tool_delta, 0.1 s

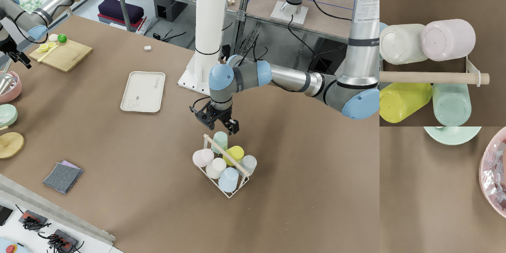R -847 814 914, -3 100 7, -88 -6 47, 88. L 134 805 526, 14 99 3, -67 7 74, 88. Camera 1028, 0 83 55, 100 0 0

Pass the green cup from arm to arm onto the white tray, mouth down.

L505501524500500500500
